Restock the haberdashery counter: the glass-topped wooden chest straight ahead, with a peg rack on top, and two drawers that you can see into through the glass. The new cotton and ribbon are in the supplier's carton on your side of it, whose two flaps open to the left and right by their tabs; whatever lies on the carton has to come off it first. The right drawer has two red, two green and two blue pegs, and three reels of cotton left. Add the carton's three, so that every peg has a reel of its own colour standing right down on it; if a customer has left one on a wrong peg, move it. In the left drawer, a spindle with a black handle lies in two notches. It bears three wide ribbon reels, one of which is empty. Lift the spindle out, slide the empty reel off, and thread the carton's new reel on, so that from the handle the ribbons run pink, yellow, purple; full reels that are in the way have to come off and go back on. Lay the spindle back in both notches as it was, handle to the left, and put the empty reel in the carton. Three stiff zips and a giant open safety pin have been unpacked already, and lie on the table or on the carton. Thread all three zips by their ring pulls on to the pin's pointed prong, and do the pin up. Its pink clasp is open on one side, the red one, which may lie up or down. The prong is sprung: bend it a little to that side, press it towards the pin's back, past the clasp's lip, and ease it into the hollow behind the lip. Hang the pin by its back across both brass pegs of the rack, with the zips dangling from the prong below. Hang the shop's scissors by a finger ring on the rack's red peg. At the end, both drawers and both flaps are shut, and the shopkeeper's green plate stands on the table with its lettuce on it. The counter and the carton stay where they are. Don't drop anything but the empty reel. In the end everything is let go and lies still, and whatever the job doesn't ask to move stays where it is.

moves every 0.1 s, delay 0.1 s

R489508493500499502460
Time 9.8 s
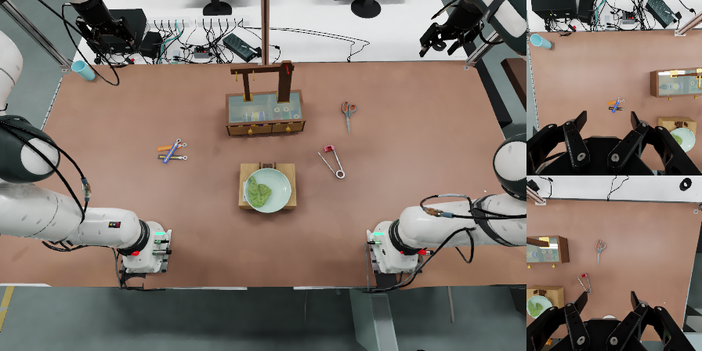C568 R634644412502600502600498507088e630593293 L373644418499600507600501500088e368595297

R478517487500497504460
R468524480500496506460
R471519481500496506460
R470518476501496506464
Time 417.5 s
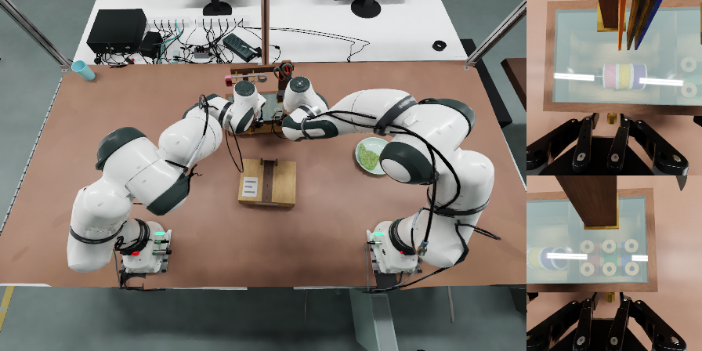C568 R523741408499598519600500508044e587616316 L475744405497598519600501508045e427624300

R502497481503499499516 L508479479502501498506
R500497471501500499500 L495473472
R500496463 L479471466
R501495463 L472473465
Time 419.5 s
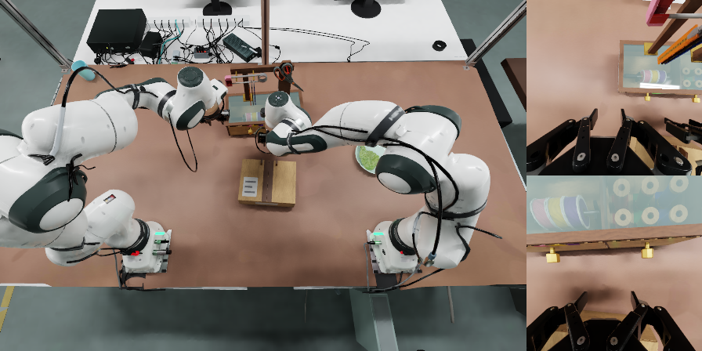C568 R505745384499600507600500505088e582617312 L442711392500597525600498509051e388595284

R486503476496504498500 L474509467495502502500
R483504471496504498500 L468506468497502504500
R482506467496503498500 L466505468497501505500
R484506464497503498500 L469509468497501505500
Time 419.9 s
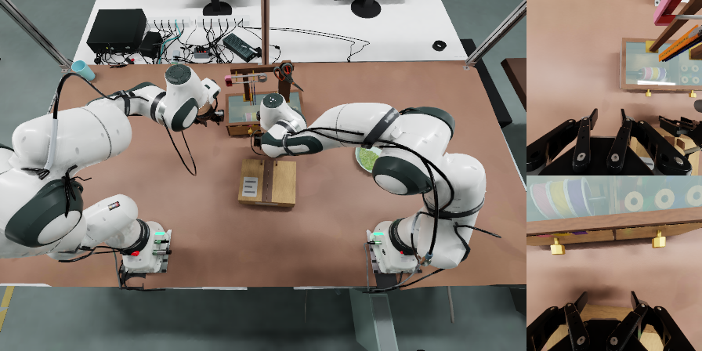C568 R501746379500600503600500503088e580619312 L438708390503597524600495508051e388595277

R488506464498503498500 L472513469496501505500
R494503472499502498500 L478519471496501504500
R498501477 L482523472495501503500
R502500480 L485526472494501503500
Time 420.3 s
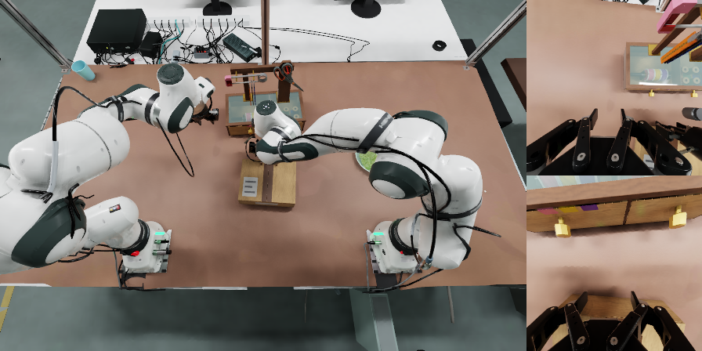C568 R496748371500600501600500503088e578620310 L434704388501597526600497508051e390596270

R504499480 L487527473494501503500
R505499478 L488526473493501502500
R506499477 L488526474493501502500
R507499476 L489523477494500502500
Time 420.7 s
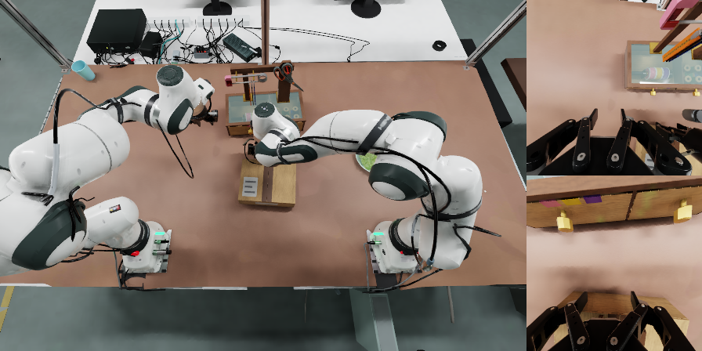C568 R495748369500600500600500503088e578620310 L433706387501597525600497507051e391596269

R508498479 L491517484496500502500
R508497479 L494510491
R509496480 L498503496
R509495480
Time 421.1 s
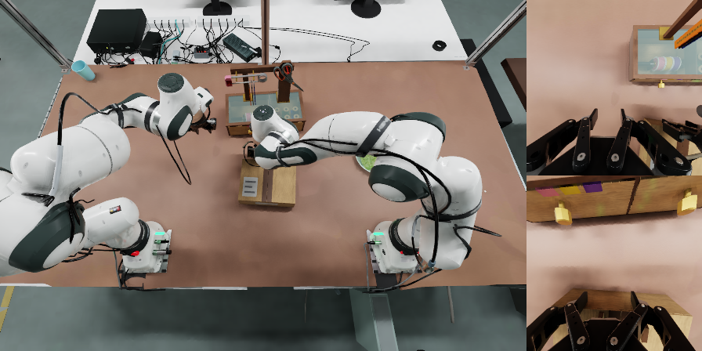C568 R494749367501600500600499503088e577620309 L430711381499598520600500507051e390596268

R509495478 L501498501
R509495478 L501498501
R509495477 L501498501
R509495477 L501498501
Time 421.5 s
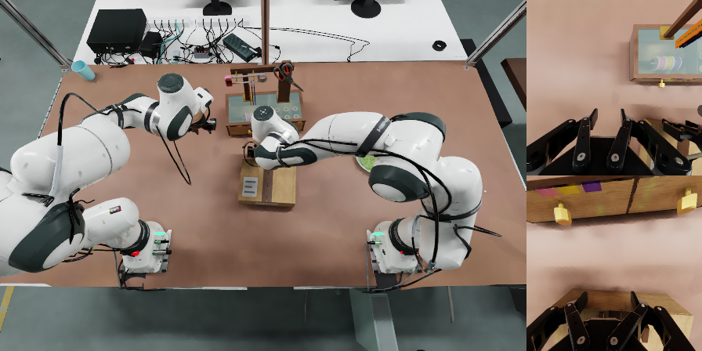C568 R494749367501600500600499502088e577620309 L430711381499598521600500507051e390596268

R509494477 L501498501
R510494478
R510495478
R510495478
R510495478
R511495480
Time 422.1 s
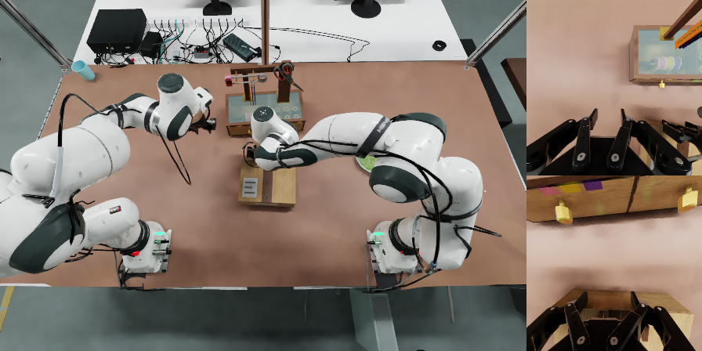C568 R494749365500600501600500501088e577619308 L430711381499598521600500507051e390596268

R513497485
R514500492
R513504498
R510506501
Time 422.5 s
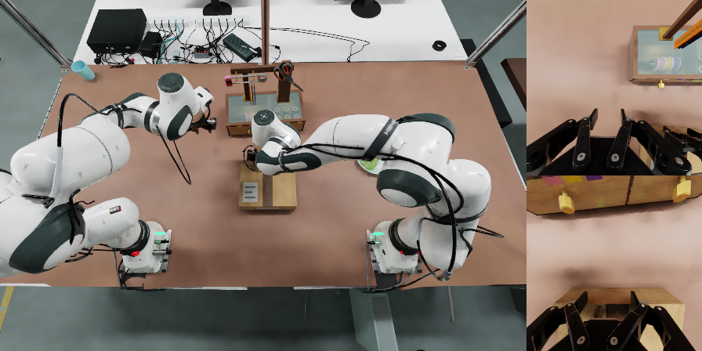C568 R495746360500600501600500502088e579616305 L430710381499598521600500507051e390596268

R508507502
R506508503
R505507503
R503506503
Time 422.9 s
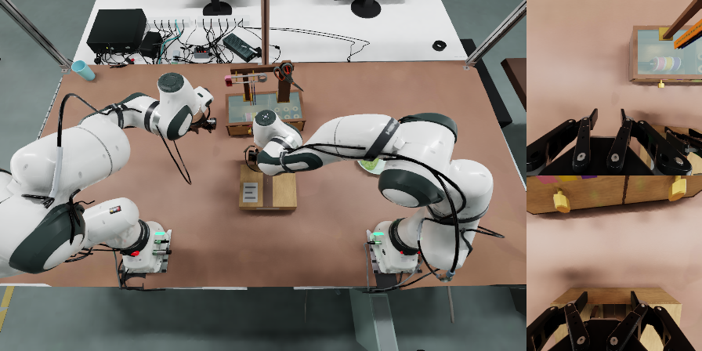C568 R496746360500600500600500501088e580615305 L430710381499598521600500507051e390596268

R501504503
R499503503
R498502503
R498502503
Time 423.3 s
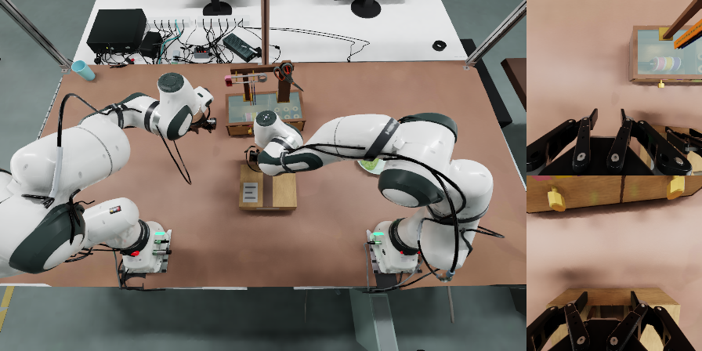C568 R497747360501600500600499501088e580616305 L430710381499598521600500507051e390596268

R498502503
R498501503
R497500503
R497499503
R497499503
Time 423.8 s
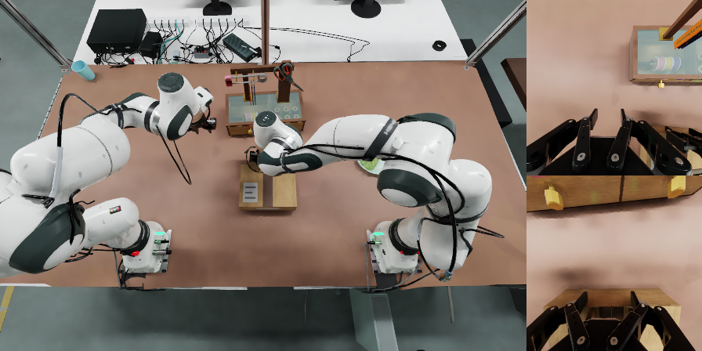C568 R497748360502600500600498501088e579616305 L430710381499598521600500507051e390596268

R498499503
R499499502
hold
hold
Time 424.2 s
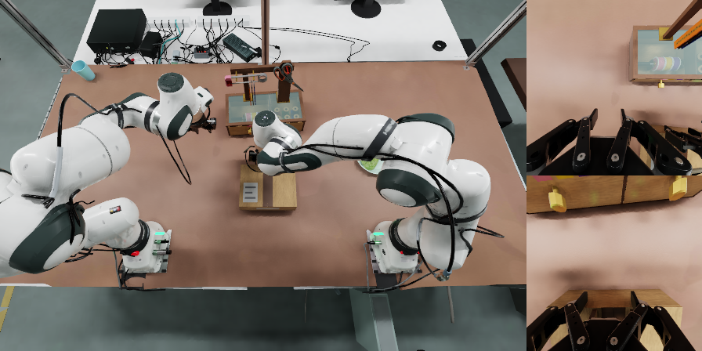C568 R496748361502600500600498501088e579616306 L430710381499598521600500507051e390596268

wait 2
R502493510
R503485520
R512469527
R520456531
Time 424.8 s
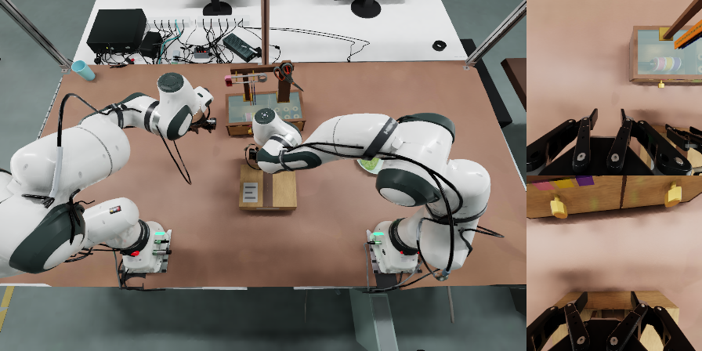C568 R497745365502600501600498500088e580615306 L430710382499598521600500507051e390596268

R530446530
R537439527500498502500
R542447520501497502500
R546458513502496502500
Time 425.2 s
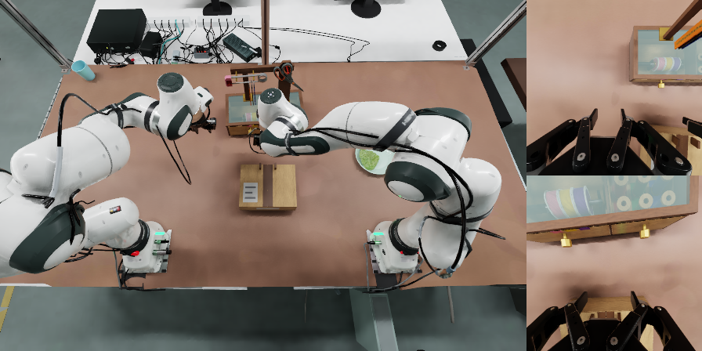C568 R503732375503600502600497499088e585612307 L430710382499598521600500507051e390596268

R550470506503496501500
R539483498502496501500
R539486498503496502500
R539486501504495503500
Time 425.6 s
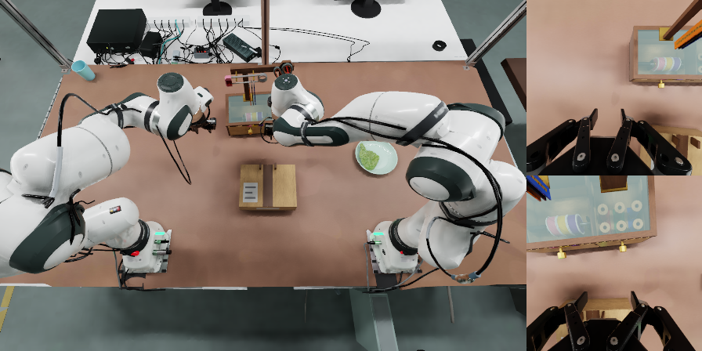C568 R515723381503600505600497500088e593606305 L430710382499598521600500507051e390596268

R545484504505494503500
R539485502504495503500
R541483501504495503500
R542482501505495503500
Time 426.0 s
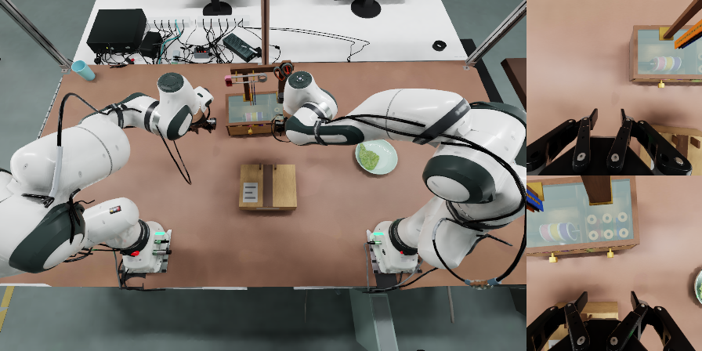C568 R525720384503599510600496502088e600602302 L430711381499598520600500507051e390596268

R546481503505495503500
R538485500504495503500
R536485499504495503500
R532486499504495503500
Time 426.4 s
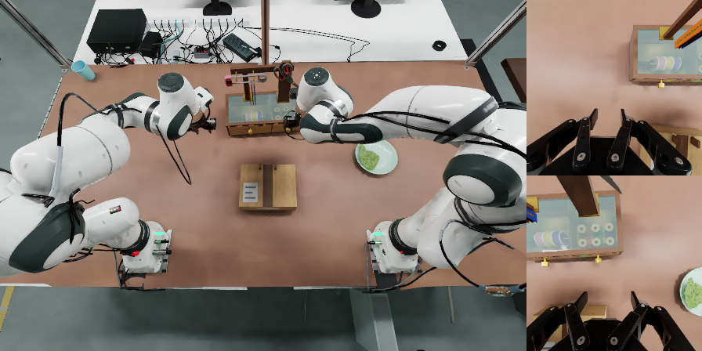C568 R536716388503599515600496503088e607598300 L430711381499598520600500507051e390596268

R530488499504495503500
R527489498503495503500
R524490497503495503500
R520491496502496503500
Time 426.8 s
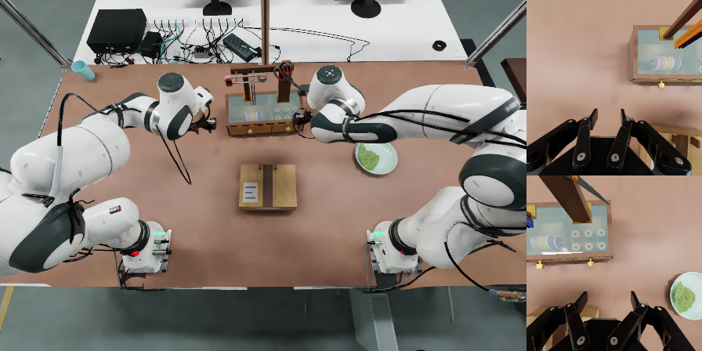C568 R544714390503598518600496505088e612596298 L430711381499598520600500507051e390596268

R516492495502496503500
R514493495502496503500
R513493496502496503500
R511494495502496503500
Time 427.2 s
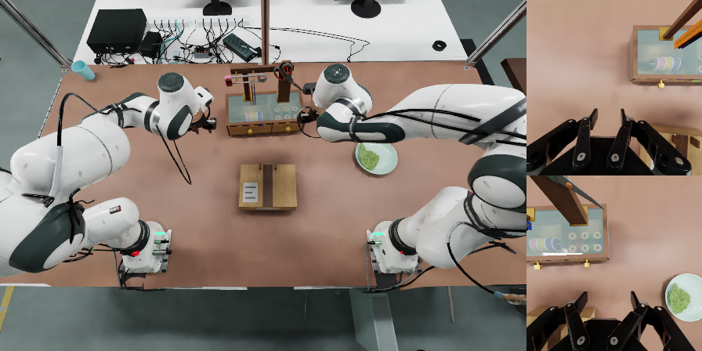C568 R548712391502598519600496505088e615595296 L430711381499598521600500507051e390596268

R511494495502496503500
R511494495502496503500
R510495494501496503500
R508495494501496502500
